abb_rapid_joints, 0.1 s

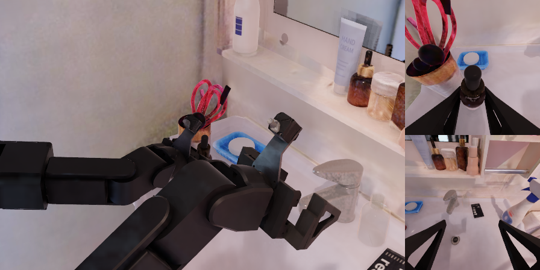R joints -2 6 -3 -119 -5 -1 55, 443 -239 233, 92 -3 -39, -2 -100 3, 99. L joints 13 2 -31 74 -4 43 -26, 511 119 59, 88 27 -38, 23 -96 -17, 40. Camera 52 -587 636, 47 71 -52, 84 -55 0
T_ROB_R: MoveAbsJ [-2.4,6.0,-2.7,-118.8,-4.9,-0.5,54.5], vmax, fine, tool0;
T_ROB_R: g_MoveTo 99.1;
T_ROB_L: MoveAbsJ [12.7,1.6,-30.6,74.0,-4.1,43.1,-26.2], vmax, fine, tool0;
T_ROB_L: g_MoveTo 40.4;

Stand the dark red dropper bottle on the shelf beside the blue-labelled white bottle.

T_ROB_R: MoveAbsJ [-2.7,5.9,-2.6,-118.9,-4.8,-0.6,54.9], vmax, fine, tool0;
T_ROB_L: MoveAbsJ [12.7,1.0,-31.4,76.2,-5.2,43.6,-28.9], vmax, fine, tool0;
T_ROB_L: g_MoveTo 0.0;
